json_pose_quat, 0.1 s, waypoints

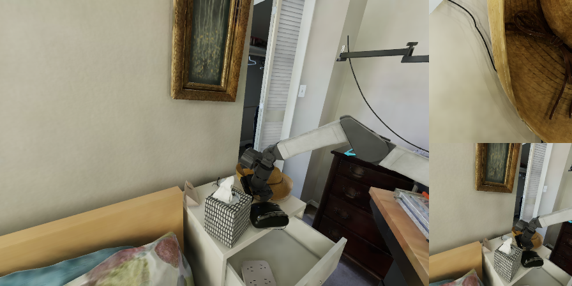R 539 -78 14, 25 -25 -94, -74 -68 -2, 56. Camera 441 535 482, 42 -85 -33, -89 -46 5
{"arm": {"position": [0.539, -0.078, 0.014], "rotation": [0.065, 0.900, -0.397, 0.166], "gripper": 0.056}}

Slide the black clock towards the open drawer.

{"arm": {"position": [0.515, -0.079, 0.020], "rotation": [0.078, 0.892, -0.422, 0.144], "gripper": 0.057}}
